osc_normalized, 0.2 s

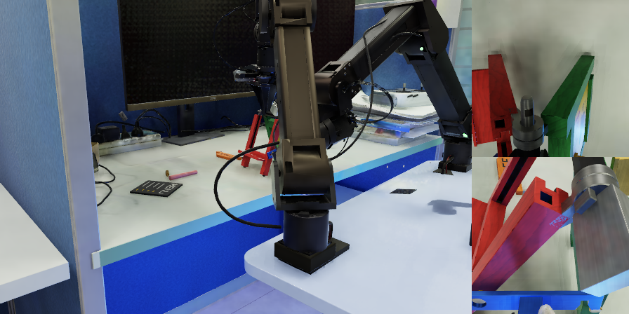R 230 61 69, 86 -28 -43, -19 -95 25, 11. L 325 34 145, 8 -1 -100, -19 -98 -1, 11. Camera -294 702 267, 71 -65 -26, -68 -74 0

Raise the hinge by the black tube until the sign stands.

[0.007, -0.001, -0.006, 0.000, 0.000, 0.000, 1.00, 0.000, 0.000, 0.000, 0.000, 0.000, 0.000, 1.00]
